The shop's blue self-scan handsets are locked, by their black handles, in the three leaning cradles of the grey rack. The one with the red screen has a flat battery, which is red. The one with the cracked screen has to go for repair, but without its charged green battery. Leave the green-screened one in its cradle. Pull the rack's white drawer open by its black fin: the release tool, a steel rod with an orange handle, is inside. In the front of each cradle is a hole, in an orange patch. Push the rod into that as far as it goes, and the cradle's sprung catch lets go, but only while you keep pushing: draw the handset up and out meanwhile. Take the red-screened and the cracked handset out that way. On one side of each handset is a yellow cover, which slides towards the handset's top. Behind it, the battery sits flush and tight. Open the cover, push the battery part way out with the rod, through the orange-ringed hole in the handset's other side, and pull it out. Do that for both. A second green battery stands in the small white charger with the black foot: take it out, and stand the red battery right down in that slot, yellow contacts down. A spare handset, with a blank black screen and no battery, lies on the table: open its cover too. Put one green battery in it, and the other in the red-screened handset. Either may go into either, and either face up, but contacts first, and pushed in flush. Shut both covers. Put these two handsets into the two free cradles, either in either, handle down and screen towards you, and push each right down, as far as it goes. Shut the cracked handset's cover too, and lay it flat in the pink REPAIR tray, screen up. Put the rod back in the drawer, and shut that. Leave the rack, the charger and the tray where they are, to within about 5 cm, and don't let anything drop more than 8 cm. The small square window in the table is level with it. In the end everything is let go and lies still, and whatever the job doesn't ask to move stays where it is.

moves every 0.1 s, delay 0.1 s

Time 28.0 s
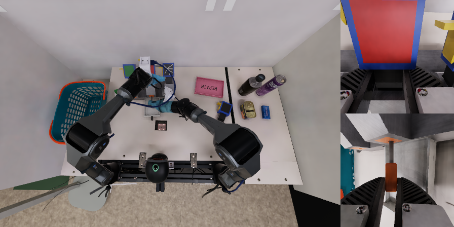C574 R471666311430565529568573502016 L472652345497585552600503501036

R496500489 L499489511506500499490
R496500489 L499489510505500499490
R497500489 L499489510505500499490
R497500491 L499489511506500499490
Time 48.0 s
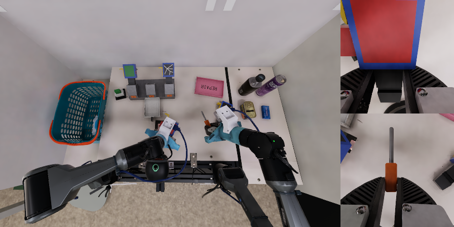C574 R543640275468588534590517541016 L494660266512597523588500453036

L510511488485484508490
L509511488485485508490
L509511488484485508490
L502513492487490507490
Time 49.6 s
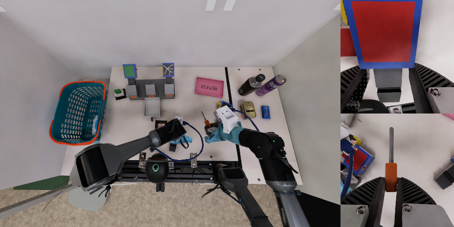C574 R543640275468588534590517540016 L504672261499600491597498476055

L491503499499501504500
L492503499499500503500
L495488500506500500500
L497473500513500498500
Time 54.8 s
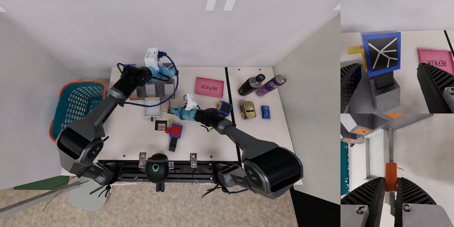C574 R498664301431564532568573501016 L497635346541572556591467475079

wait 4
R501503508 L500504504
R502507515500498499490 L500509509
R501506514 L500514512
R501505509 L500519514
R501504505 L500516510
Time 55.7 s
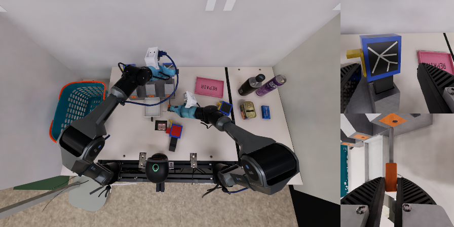C574 R498665304431565532569572503016 L497638349542571557591466475079

R500503506499500500490 L500510506
R500503505 L499500509
R501503503 L498493514
R501503502 L497490517
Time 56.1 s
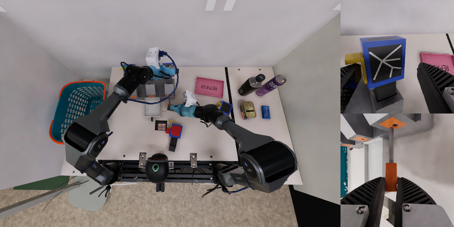C574 R498665305431565532569572503016 L498638351542570557591466475079

R501503502 L497491516
R501503502 L497492516498501502500
R501503502 L497492516498501502500
R501502501 L497496510
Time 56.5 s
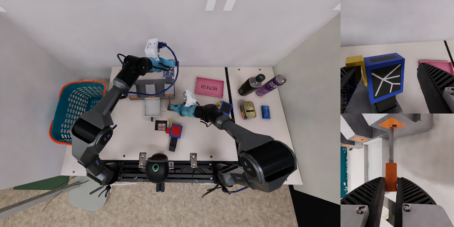C574 R498665306431565532569572502016 L498633358543570557590465475079

L497501504
L497503502
L497502503
L497502503
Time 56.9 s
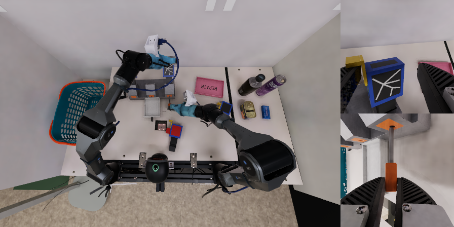C574 R498665306431565532569572502016 L498633359542571556591465475079

L497502503
L499493491
L500482480
L501483480
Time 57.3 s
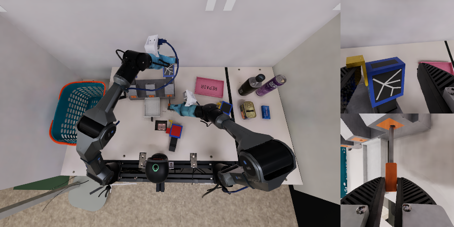C574 R498665306431565532569572502016 L497632358542572556591466476079

L502487485
L504504483499496506488
L504520478497492511489
L505528474497488514493
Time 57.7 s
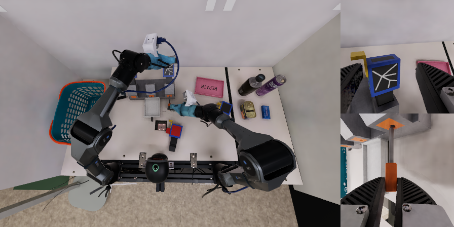C574 R498665306431565532569572502016 L497630354536573558593470479069

L504529474498487515500
L501520481498491511500
L499517482500492510500
L499517483502493511500
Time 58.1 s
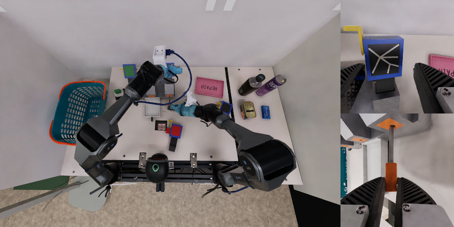C574 R498665306431565532569572502016 L499636348521577561598481489069

L498519483502492511500
L500512486502495508500
L500510488502495507500
L498511489501495506500
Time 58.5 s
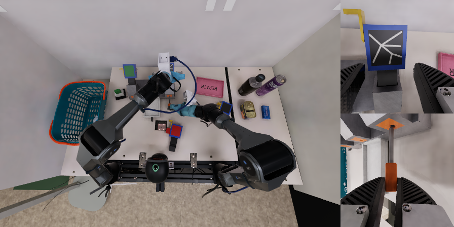C574 R498665306431565532569572502016 L499640344510576565599491495068

L498511488501495506500
L498513488501496507500
L498513489501497507500
L498514489500497507500
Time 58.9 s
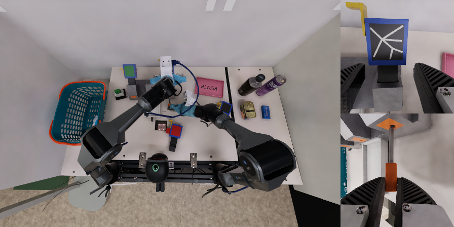C574 R498665306431565532569572502016 L499641342505574567600495499068

L498514490500496507500
L498512491500497506500
L498510493499498504500
L497508494499499503500
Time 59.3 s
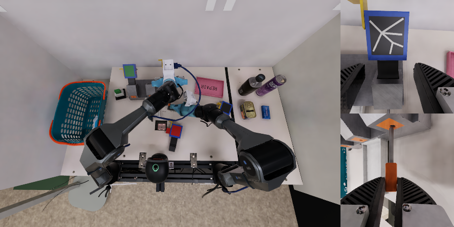C574 R498665306431565532569572502016 L499643341500573569600499502068

L497507495499499503500
L497507495499499503500
L497506495499500503500
L498506496
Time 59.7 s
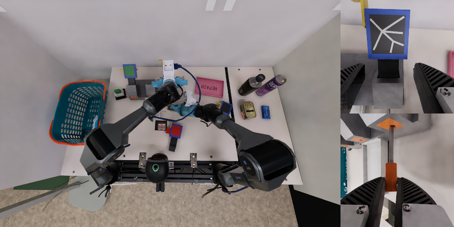C574 R498665306431565532569572502016 L499643340499573569600499502068

L499504497
hold
hold
hold
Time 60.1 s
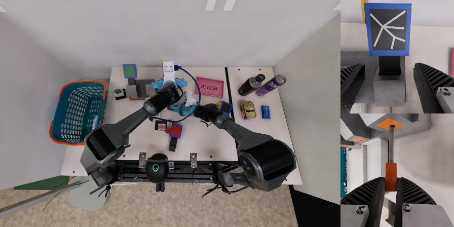C574 R498665306431565532569572502016 L498644340498573568600501502068

hold
R501500500 L499506504497500500500
R501501501 L498511509495500500500
R501501502 L498514512494500500500
R500500503500501501490 L497512513494500499500
R499500503 L498508511495499499500
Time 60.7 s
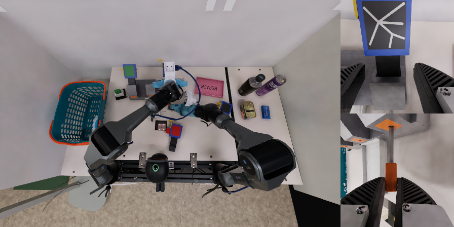C574 R498666306431565532569572501016 L499649341497576565600503501068

R499499503 L499505509496500498500
R499499503 L499504508497500498500
R499498504 L500504508497500498500
R499498504 L500504509497500498500
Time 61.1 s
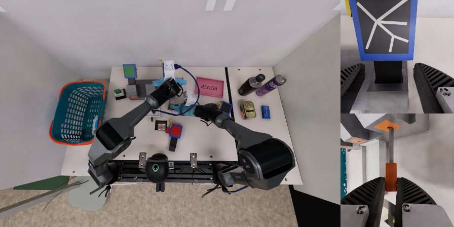C574 R498666306431565532569573501016 L498652343497579561600503501068

R499498503 L499503507497500499500
R498499504 L499500505
R496500504 L499498503
R496500504 L500497503
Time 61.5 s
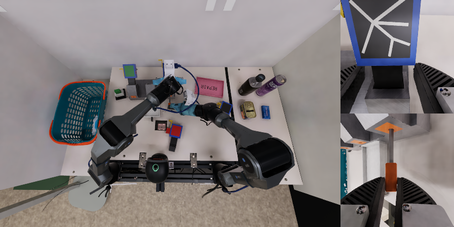C574 R498666307431565532569573502016 L498654345497581559600504501068

R497500502 L500496503
R498500501 L500496503500499498460
R498499501 L500497502500499498460
R498499501 L500498502500500499460
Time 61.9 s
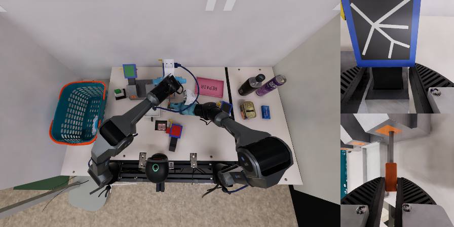C574 R498666308431565532569573502016 L498653345497581558600503501046

R498499501 L500500501500500499464
L501500501501500499464
L501499501501500499464
hold
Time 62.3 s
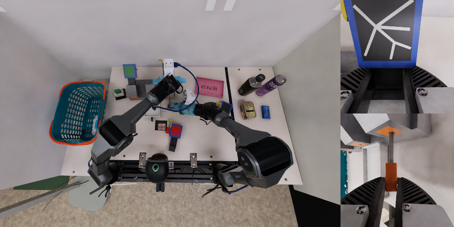C574 R498666308431564532568573501016 L498653345497581558600502502036

hold
hold
hold
L502499499503500500490
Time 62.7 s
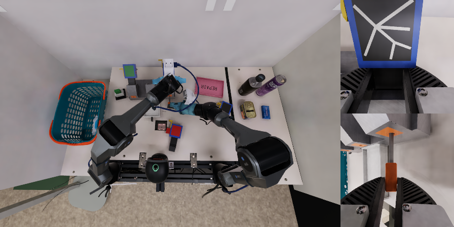C574 R498666308431564532568573501016 L498653345498581558600502501036

L504499497505500500490
R500500504501501500490 L503499497504500500490
R501500508 L502499498
R501500510 L502499498
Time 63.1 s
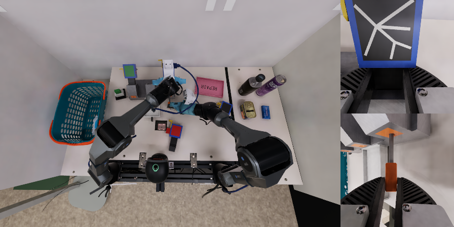C574 R497666309431564533568573500016 L498653345498579561600501502036

R501500511 L502499498
R502499511502500500490 L502499498
R503498512502501500490 L502499498
R504498512 L502499498
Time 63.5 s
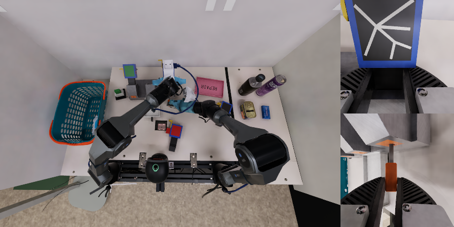C574 R497666312431564534568573500016 L498653345498579561600501502036

R505497514502501499490 L502499498
R505497513 L501499498
R504497510 L501500499
R504497509
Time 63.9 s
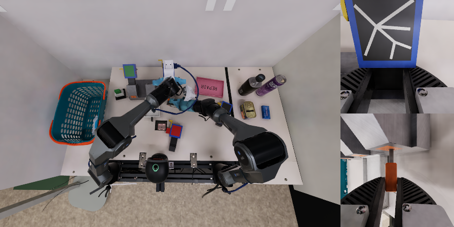C574 R497666314431564534568573500016 L498653345498579562600502502036

R505497508
R505497508
R504497508
R504497507 L499500501
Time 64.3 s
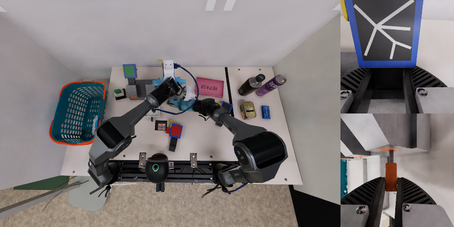C574 R497666314431564534569573500016 L498653345498579562600502502036

R504497507 L497501503
R504497506 L497497506501500501490
R503497506 L497493509502500501490
R503498506 L497489513503500501490
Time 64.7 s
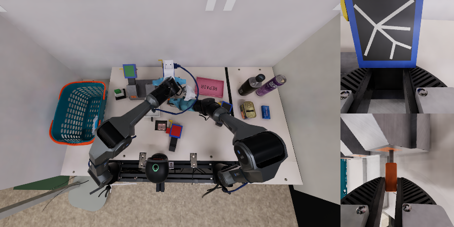C574 R498666314431564534569573501016 L498653345497579562600502502036

R502498505 L496485516504500501490
R502497504 L496486515504499500490
R502498504 L496488513504499499490
R499499499500499500490 L497489511504499499490
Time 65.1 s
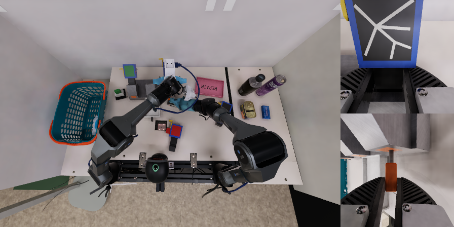C574 R498666314431564533568573501016 L498652346496579562600504501036

R496500494500498501490 L497490511504500499490
R496501494 L496490511504499499490
R496501491 L496490512504499499490
R497501488 L498491510503500499490
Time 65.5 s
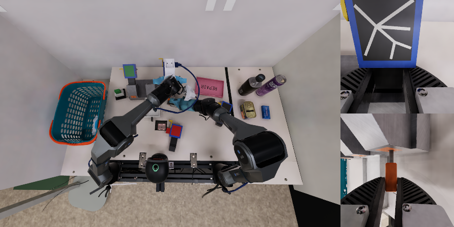C574 R498666314431564534568573501016 L498651347496578562600504501036

R497501486 L498493507
R497500483 L498496505
R497501481 L498499502
R497501480
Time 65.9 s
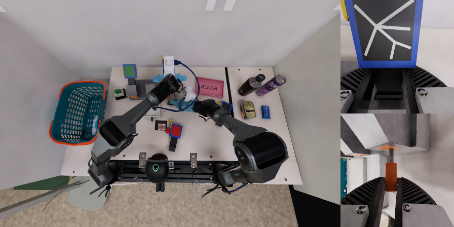C574 R498666313431564535568573502016 L498649349497576564600502502036

R497501482
R498501484
R497501485498497500490
R497501485498497500490
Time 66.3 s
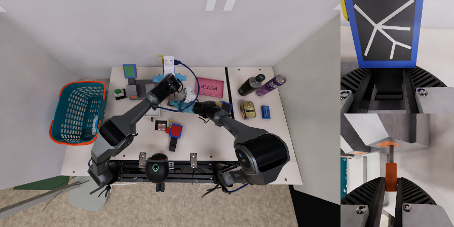C574 R498666312432564536568573502016 L498649349497576564600503501036

R497501485498497500490
R497502485498497500490
R497502487498497500490
R497502489
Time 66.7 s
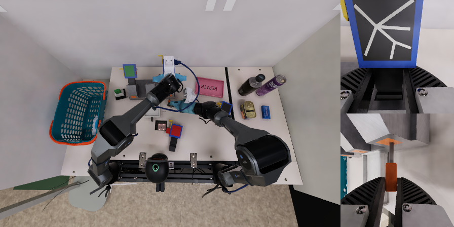C574 R498666311432564535569573502016 L498649349497576564600503501036

R497502492
R497502493
R496502495
R497502496
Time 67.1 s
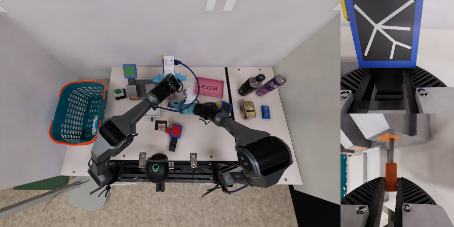C574 R498666310431564535569573502016 L498649349497576564600503501036

R497501496
R498501497
R498501498
R499501499
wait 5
R499501490 L501495502503500499490
R500501481 L503489504506500499490
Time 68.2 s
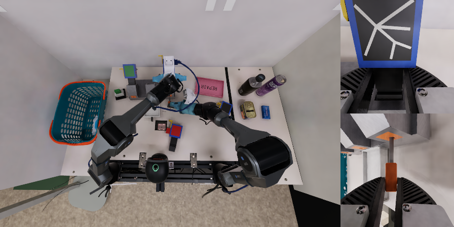C574 R498666309431564534569573502016 L498649349497576564600503501036

R500501475 L503483508510500499490
R500501474 L502478512514500499490
R501500485 L504468509514501499490
R503499496501503500490 L505461505513501500490
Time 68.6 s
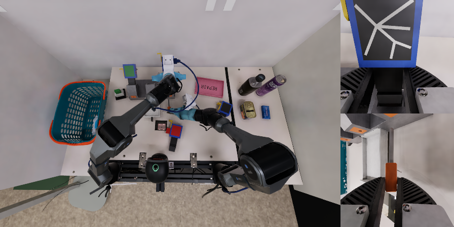C574 R497666301430564531568573503016 L497646352496571570600502503036

R503486497501503500490 L505457501511502500490
R504474493501503499490 L506453498510502499490
R505479495500503499490 L504463484504507500490
R505491499500503498490 L500474471497513503490
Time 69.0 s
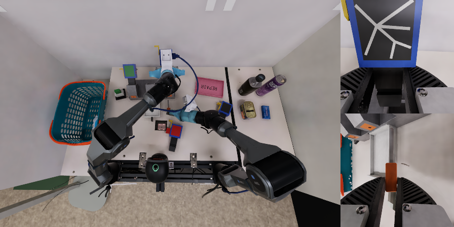C574 R496660297429563531567574503016 L494635354495563577600504503036

R505499504500504498490 L498486461493518506490
R505500505501504498490 L499495457490521506490
R505500506501503498490 L498503457490522505490
R505500506502503498490 L497506457490522504490
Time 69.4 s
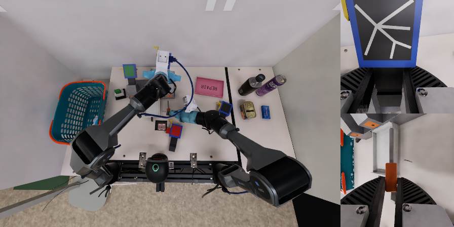C574 R497660297429563532567574502016 L490633341503572569598513483036

R502494491501498496490 L498507461492520502490
R499487476500493494490 L500505465493517501490
R497484466499490493490 L502504469495515500490
R496485460499488492490 L502504468495516499490
